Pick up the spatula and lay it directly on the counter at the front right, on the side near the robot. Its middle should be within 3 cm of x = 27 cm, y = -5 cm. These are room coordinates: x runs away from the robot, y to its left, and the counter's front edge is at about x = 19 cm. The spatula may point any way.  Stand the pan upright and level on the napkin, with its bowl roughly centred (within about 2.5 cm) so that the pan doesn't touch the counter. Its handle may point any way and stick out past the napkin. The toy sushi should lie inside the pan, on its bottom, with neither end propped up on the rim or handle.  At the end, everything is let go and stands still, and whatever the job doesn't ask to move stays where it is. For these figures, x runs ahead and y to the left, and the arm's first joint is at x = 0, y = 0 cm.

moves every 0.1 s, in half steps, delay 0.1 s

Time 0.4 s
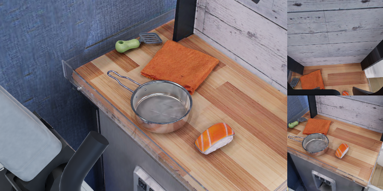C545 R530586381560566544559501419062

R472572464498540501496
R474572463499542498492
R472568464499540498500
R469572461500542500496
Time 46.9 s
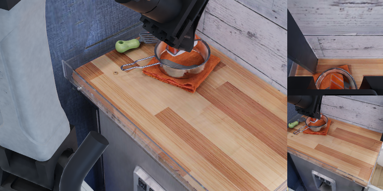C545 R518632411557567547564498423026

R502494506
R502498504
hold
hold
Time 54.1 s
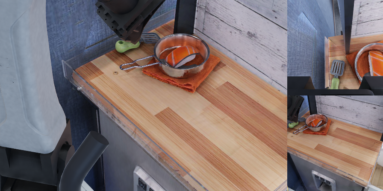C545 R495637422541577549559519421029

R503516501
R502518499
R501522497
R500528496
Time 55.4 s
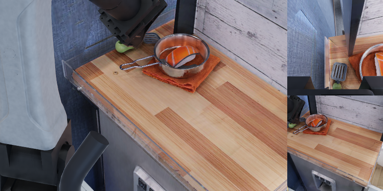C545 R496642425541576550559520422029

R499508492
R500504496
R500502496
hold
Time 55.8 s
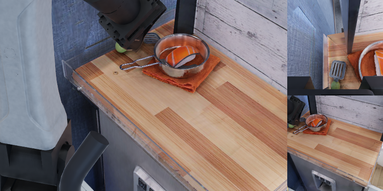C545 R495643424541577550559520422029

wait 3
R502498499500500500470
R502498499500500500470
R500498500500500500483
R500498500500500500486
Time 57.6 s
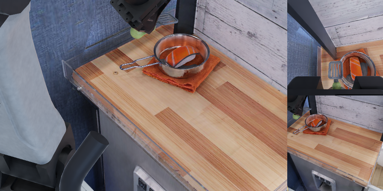C545 R503626412544575550557520420015

R528504406486494497490
R532496414490494496490
R532494415491494495490
R529498419490494496490
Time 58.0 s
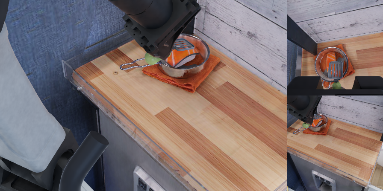C545 R510626395546577544555514418015

R529500417490494496490
R526502416488492498490
R526502416490492497490
R526502416490490497490
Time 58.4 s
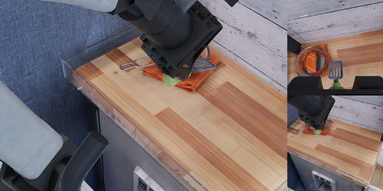C545 R516626384549577541554511417015

R525502418490490497490
R524504421490490497490
R520520427490488497490
R516534435490488497490
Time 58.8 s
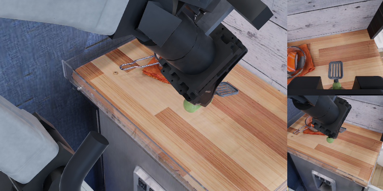C545 R523626370551577538553507415015

R512540445490488497490
R511540474493488494490
R514534497496490491490
R512532508499492492490
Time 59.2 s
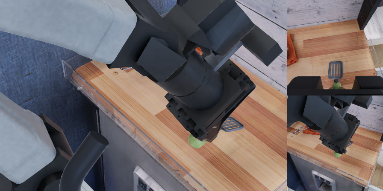C545 R524634360549580534554503416015

R513526510501494491490
R515516511502496488490
R515512511503498490490
R513510510503498490490
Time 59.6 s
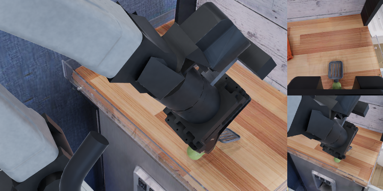C545 R524639360549580534556502417015

R512510508501498493490
R511512506501498493490
R509512507500498494490
R509506505500498494490
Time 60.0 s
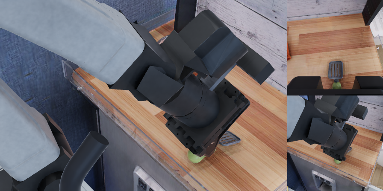C545 R524642361549580535556501417015

R509500505
R505498502
R505500502
R505500502
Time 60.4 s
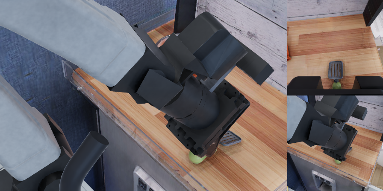C545 R524642361550579536557501418015

R505500502
R504500500
hold
hold
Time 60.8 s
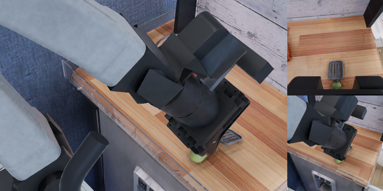C545 R525642361551578536557501418015

hold
hold
hold
R498500501501500502528
R498500501501500502528
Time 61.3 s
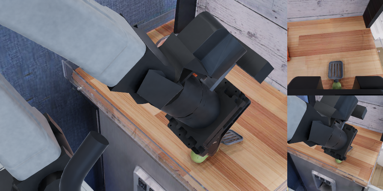C545 R525642361551578536557500418015

R498500501500500500526
R500500500500502500505
hold
hold
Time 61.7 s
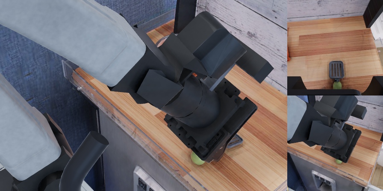C545 R525642361551578536557500418043

hold
R497480499
R495458498
R487430495501494502500
R487404495502486499500
R478398489501476502504
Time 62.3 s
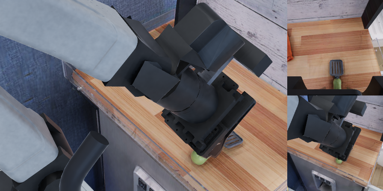C545 R524637361552578536558499418043

R462408481498466505500
R445430477496462510517
R437444478495460513514
R447468487496468512507
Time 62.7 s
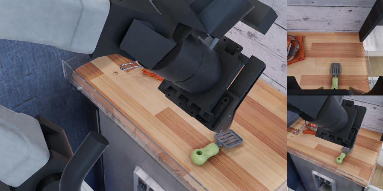C545 R523622359550575543567498426057

R461482494498478512500
R473492498499486509500
R483490501502492504500
R492486501
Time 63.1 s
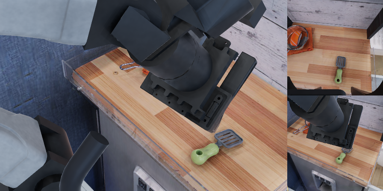C545 R518620357541579546574500433061

R496484502
R498484501
R501488502
R501494502
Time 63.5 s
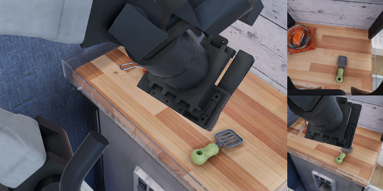C545 R517619357541578547575501434061

hold
hold
hold
hold
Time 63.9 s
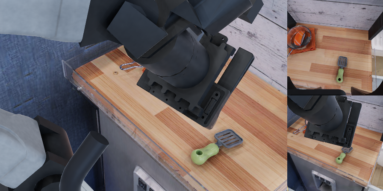C545 R517618358541578547575501434061

hold
hold
hold
hold
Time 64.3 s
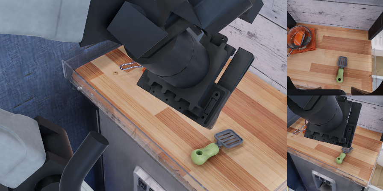C545 R517618358541578547575501434061

hold
hold
hold
hold
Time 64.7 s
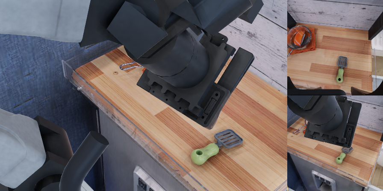C545 R517618358541578547575501434061

done
